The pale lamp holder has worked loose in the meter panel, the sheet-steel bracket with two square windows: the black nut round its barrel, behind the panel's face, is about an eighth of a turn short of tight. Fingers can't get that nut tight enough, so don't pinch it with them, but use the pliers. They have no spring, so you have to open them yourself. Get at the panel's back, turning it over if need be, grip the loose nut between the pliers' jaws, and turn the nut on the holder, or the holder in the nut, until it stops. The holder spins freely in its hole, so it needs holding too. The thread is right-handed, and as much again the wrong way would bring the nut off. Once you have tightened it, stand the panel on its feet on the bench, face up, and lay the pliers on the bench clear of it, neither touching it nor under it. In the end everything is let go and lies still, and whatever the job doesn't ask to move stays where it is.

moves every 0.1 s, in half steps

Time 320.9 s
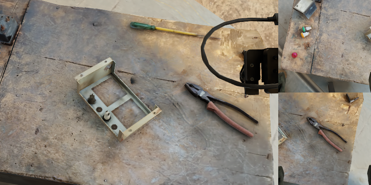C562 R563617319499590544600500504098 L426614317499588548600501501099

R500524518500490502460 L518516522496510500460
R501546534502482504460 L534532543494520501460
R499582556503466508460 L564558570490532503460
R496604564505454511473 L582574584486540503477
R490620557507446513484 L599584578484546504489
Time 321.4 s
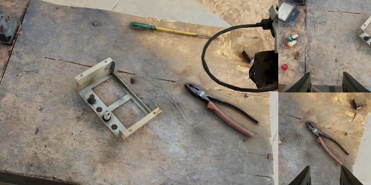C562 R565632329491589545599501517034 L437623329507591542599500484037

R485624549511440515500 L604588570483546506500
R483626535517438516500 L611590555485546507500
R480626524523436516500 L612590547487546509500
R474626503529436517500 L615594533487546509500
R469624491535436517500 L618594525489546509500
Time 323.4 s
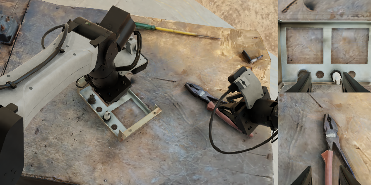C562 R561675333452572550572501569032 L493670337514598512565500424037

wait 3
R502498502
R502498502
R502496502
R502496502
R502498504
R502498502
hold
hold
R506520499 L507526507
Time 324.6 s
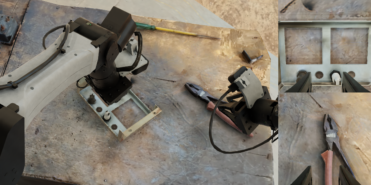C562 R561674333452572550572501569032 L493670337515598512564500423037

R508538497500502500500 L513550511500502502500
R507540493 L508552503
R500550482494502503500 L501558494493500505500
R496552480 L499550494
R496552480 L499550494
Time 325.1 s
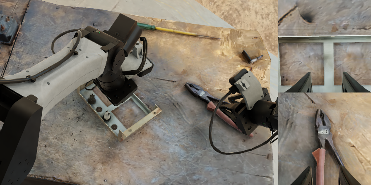C562 R564680334454572552573498568032 L496679341515598514563501422037

R494550477494500503500 L495548489494500503500
R494546479 L495542489494500503500
R492542479 L493536487494500503500
R492536481 L493528487
R492532481 L493526487
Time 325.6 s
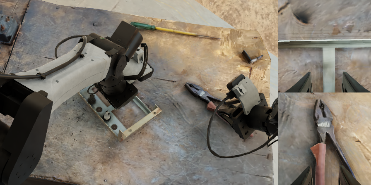C562 R564685334454572552574499568032 L497684341515598513563501422037

R492532481 L495528489
R492532481 L495530489
R492532479 L493530487
R492526481 L493524485
R492522481 L493518485
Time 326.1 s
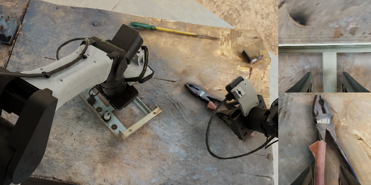C562 R564687334454572552574499568032 L497687341515598513563501422037

R492520481 L493514487
R492520481 L491512487
R492520481 L491512487
R493514485 L491512487
R497506492 L493510489
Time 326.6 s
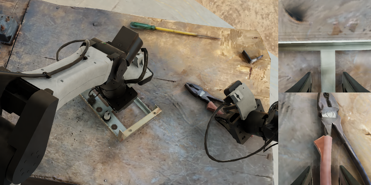C562 R563689332453573550573501568032 L497689340514598512563500422037

R498502498 L497506494
L498502498
hold
hold
R498500500500500500495 L498502498500498500495
R498500500500500500495 L498502498500498500495
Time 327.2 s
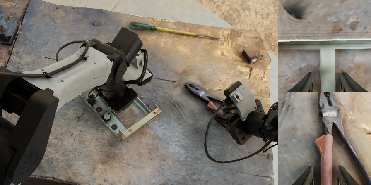C562 R563689332453572550573501568029 L496689340514598512563500422033

R498500500500500500495 L498502496500498500495
R498500500500500500495 L498502496500500500495
R498500500500500500495 L498502496498500500495
R500500500500500500495 L498502496498500502495
R500498500500500500495 L498502496498498502495
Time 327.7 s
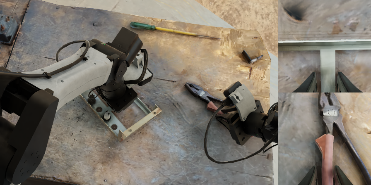C562 R563689331453572550573501568021 L497689340514598512563500422025

R500498500500500500495 L498500496498498500495
R500498502500500500495 L498500496498500500495
R500498502500500500495 L498502496498500500495
R500498500500500500495 L498500496498500500495
R502498500500500500495 L498500496498500500495
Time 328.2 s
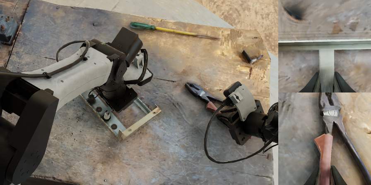C562 R563689332453572550573501568013 L497689340514598512563500422017

R500498500500500500495 L498500498500500500495
R500498502500500500495 L498502498500500500495
R500498500500500500495 L498500498500500500495
R500498500500500500508 L498502496498500500495
L498502498498500500508
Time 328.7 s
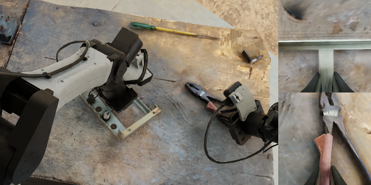C562 R563689332453572550573501568013 L497689340514598512563500422016

hold
hold
hold
R502498502500500500490 L498490498500502500490
L498480498
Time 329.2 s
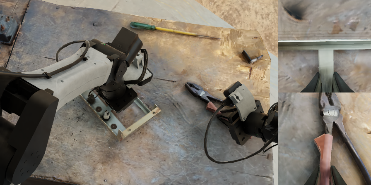C562 R563689332453572550573501568013 L497689340514598512563500422016

L496468500500526498490
L494454499500546498490
R502498504 L494450503505576494490
L499444514507594487490
L502444520510606481490
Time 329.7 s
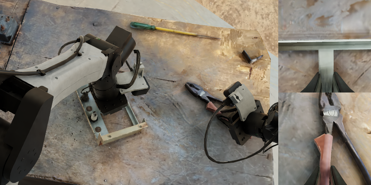C562 R563689331453573550573501568013 L491687335512599499533495406016

L508446525512614479490
L505454533514612477490
L501464536516608479490
R500468500 L501480534514588483490
R498436500 L503486534513568485490
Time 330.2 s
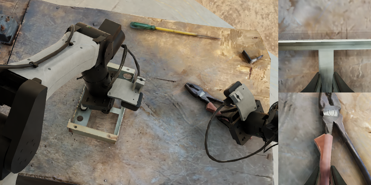C562 R562689330452574547573505568013 L489686333516598486472491404016

R479412492492496503490 L509490535515544485490
R464394495489494505490 L511492537515526487490
R439386486481488510490 L509494535513514489490
R418390470471486513490 L507500531511506491490
R414396454465486513490 L505500527509504493490
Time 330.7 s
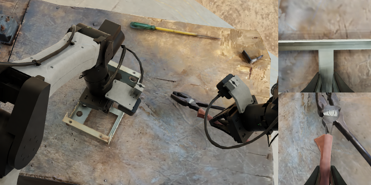C562 R551672319443580520567531567013 L489688335517598487458495409016

R419398444465486511490 L504502522507502493490
R451426471483492506490 L502500520505500494490
R478454502 L502498518505500494490
R494476516510502501490 L502496518505500494490
R495480514510502503490 L502498518505500494490
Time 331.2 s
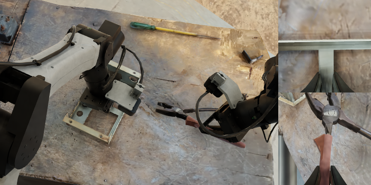C562 R544664312441580504563543565013 L489688335517598487458496409016

R493480511510502503490 L502496518505500494490
R493480513510500503490 L502496518505500494490
R493480511510500503490 L502498518505500494490
R493484509508500503490 L502498518505500494490
R491488505506500505490 L502498516504500496490
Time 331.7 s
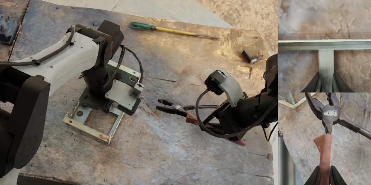C562 R544662312441580507563541565013 L490688335518597487458496409016

R494494503 L502498516
R496496504 L502498518
R500498502 L502498516
L502498516
L502498518
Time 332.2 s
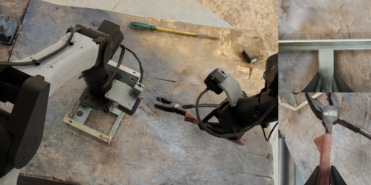C562 R543661313439579508563542566013 L490688335518597487458496409016

L502498518
L503498510504500496519
L502500502504500496519
L498500498502500498514
L497496492
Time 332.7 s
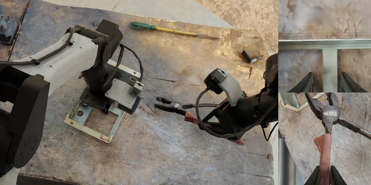C562 R543661313439579508563542566013 L490689336520597489458498409033

L495482493
L492468495
L486438501
L483408506
L483390529512480501500
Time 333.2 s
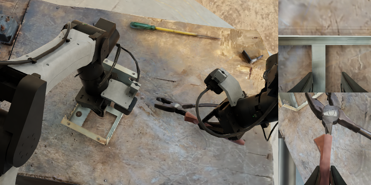C562 R543661313439579508563542566013 L487685333518597482459491409034

L482384538516462504500
R482504504 L474396540517434510500
R463506509502500498490 L466414539514412517500
R435510510 L459428534512396521500
R417518502494504501490 L455436532512388521500
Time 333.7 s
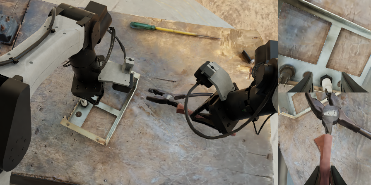C562 R537660318441579514561533572013 L482676338514598490500490401034

R410528495488508503490 L453438530512384521500
R410532491484510502490 L451438527514382521500
R412532492482512500490 L451444525514380521500
R416534494484514498490 L451448527516380522500
R432540494491516493490 L449450527518380520500
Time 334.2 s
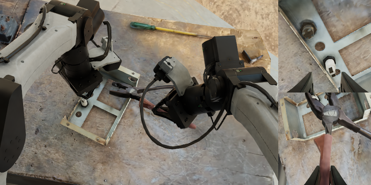C562 R516661322438577516558532575013 L474675340503600496565495424034

R446548493497516490490 L447452527520380520500
R471556489509516485490 L454454524520396520500
R487558487522516482490 L462456520520412518500
R502558484528516481490 L474456520519442512500
R507558487532516479490 L482456518517464508500
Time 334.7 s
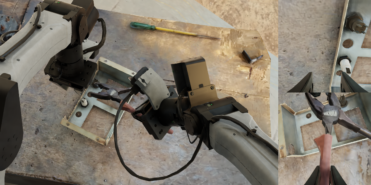C562 R506667322439573531559515580013 L468675342495600498594504467034

R511556491528516479490 L486456517516480506500
R517552494522516480490 L488456517516488506500
R522542498512516483490 L491456515516492506500
R524530502504516484490 L491456515514494505500
R522522504501516488490 L493458515514496503500
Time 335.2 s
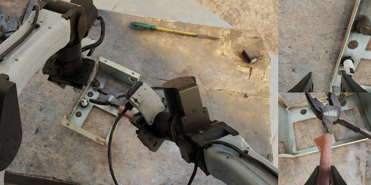C562 R506672321444572541560501580013 L467673343493600500596507473034

R518518504501514490490 L497466514512498501500
R518518502501512492490 L497482506506500501500
R518518502501512492490
R516516502499512492490 L500504498
R512512503499508494490 L500504498
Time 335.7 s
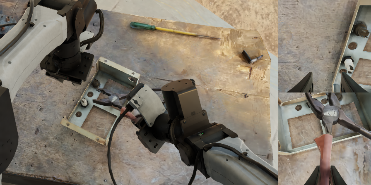C562 R507674321447573543563499578013 L466669344492600505596509474034

R508506503500506496490 L500504498
R504504500 L500506498
L500504498
L500504498
L500504498
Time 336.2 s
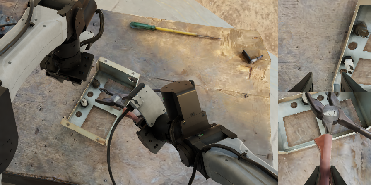C562 R508674321450574544565498576013 L466669344492600505596509474034

L502504498
L500504498
L500504498
L500504498
L502504498
L500504500
hold
L500504498
hold
L500504500
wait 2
R492516497502498502490
R486532495502496504490
R491536491
R493552485490496499490
R491554485490496499490
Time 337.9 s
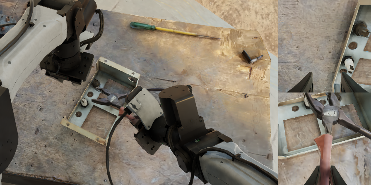C562 R506677322447570547563496577013 L466669344492600505596509474034

R489550487492496501490
R489544487490498499490
R489538489490498499490
R489534491492500499490
R490532495492500499490
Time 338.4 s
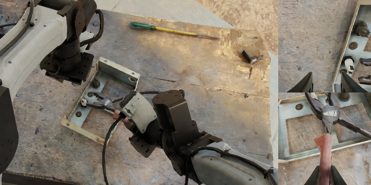C562 R502681321444569546561497579013 L466669344492600504596509474034

R493534493490502497490
R492534495490502497490
R496526498492504497490
R502522500494504495490
R504520502494504495490
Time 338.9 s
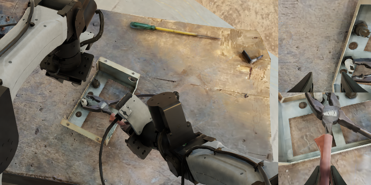C562 R500683321444570544561498579013 L466669344492600504596509474034

R506520503494504495490
R506518503496504496490
R504516502496504496490
R504514502
R502508502
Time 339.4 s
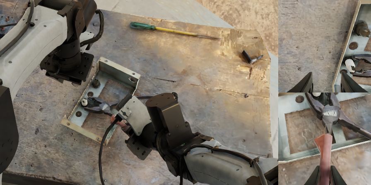C562 R501685320446572544562499579013 L466669344492600504596509474034

hold
hold
hold
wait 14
R496502500
R492502499
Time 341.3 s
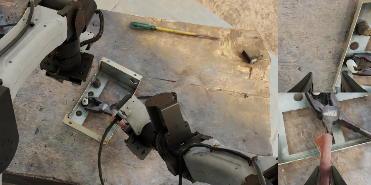C562 R501685321446572544562499579013 L466669344492600504596509474034

R490504501
R489502505502502502490
R489502507
R491504505
R496504504
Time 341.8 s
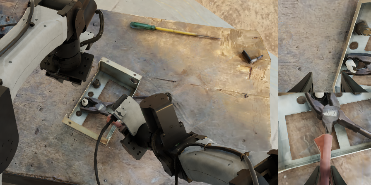C562 R498686321445571544562499579013 L466669344492600504596509474034

hold
hold
hold
R502502500500502502514
R502502500500502500514
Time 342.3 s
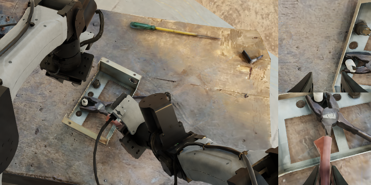C562 R497685322445569546562498578020 L466669344492600504596509474034

R502504496498502500511
R509516487492500497500
R511518487492500495500
R509516487494500495500
R507512491
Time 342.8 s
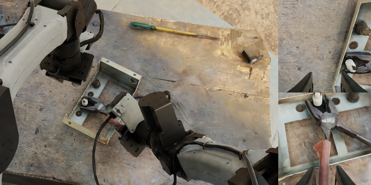C562 R497685323445570546562498578025 L466669344492600504596509474034

R507510493
R507492493
R507472493
R499456506502494502500
R490444525509486509500
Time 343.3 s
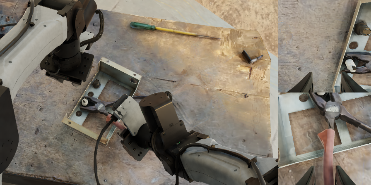C562 R499684320446574541562501579025 L466669344492600504596509474034

R478456544509468515500
R475470552508452517500
R467486553506436519500
R463494547506426521500
R467486531510440519500
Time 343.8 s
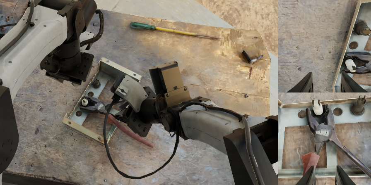C562 R496683330433570524540508591025 L466669344492600504596509474034

R472476515514460517500
R480476500513476513500
R488484503509486509500
R493488505505490507500
R495490508505494507500
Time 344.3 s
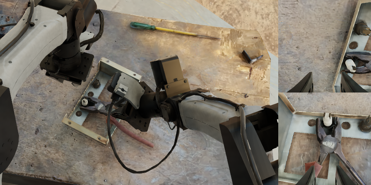C562 R494681331426565518528505596025 L466669344492600504596509474034

R497494508504496504500
R500498504
R498498504
R500498504
hold
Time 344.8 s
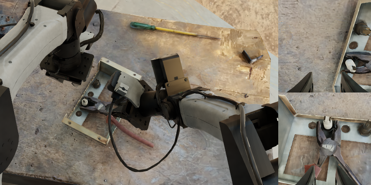C562 R493680331425564517526505596025 L466669344492600504596509474034

hold
hold
R500500502500500500540
R500500502500500500540
R500500500500500500540
R500500500500500500531
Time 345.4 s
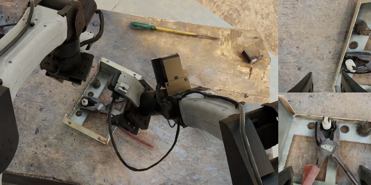C562 R493680332425564517526504596083 L466669344492600504596509474034

R500500500500500500520
R500500500500500500505
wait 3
R500502500
R502504500
R502508502
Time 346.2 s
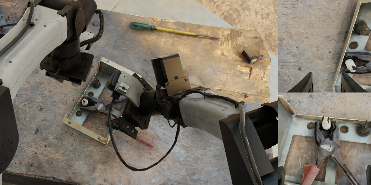C562 R493681332425563518526504596095 L466669344492600504596509474034

R502510502500498500500
R502512502
R502510502500496500500
R502512502
R502514502
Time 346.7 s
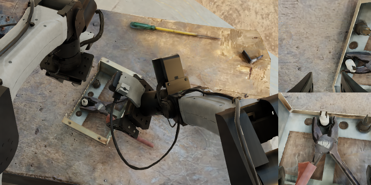C562 R494683333425564516525505597095 L466669344492600504596509474034

R502512500
R502514496
R502516496
R503518492
R503520488
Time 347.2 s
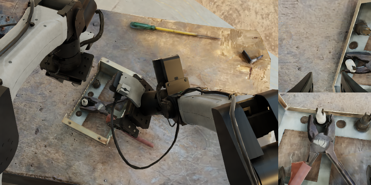C562 R494685334424563517525503597095 L466669344492600504596509474034

R505518486
R506516484
R506516484
R504514484
R504514484
R504514484
R504514484
